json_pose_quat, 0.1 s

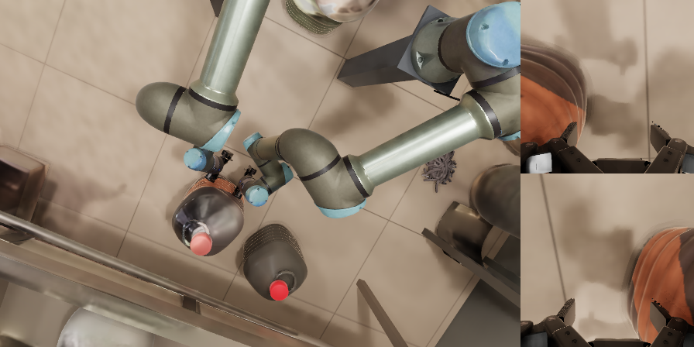R -636 -43 138, -13 17 -98, -98 11 15, 87. L -617 41 151, -15 -38 -91, 98 -18 -8, 87. Camera -314 85 1531, -18 -14 -97, 43 -90 5
{"right": {"position": [-0.636, -0.043, 0.138], "rotation": [0.010, -0.660, 0.743, 0.108], "gripper": 0.087}, "left": {"position": [-0.617, 0.041, 0.151], "rotation": [0.101, 0.745, 0.632, -0.185], "gripper": 0.087}}

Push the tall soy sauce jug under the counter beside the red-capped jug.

{"right": {"position": [-0.642, -0.040, 0.148], "rotation": [0.006, -0.658, 0.743, 0.121], "gripper": 0.088}, "left": {"position": [-0.628, 0.043, 0.160], "rotation": [0.098, 0.745, 0.633, -0.189]}}
